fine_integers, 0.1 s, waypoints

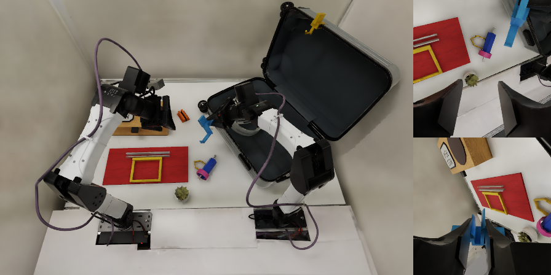R 347 -31 210, 37 68 -64, -41 -50 -76, 18. L 261 127 296, 34 -45 -83, -15 -89 43, 51. Camera -180 5 950, 52 -2 -86, -2 -100 2
34713,-3083,20993,-21605,6971,-1974,1784,26071,12672,29562,26252,-997,5089,5078

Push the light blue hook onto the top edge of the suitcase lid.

33804,1292,22468,-20786,6214,-1629,55,26036,12650,29495,26216,-942,5089,5164
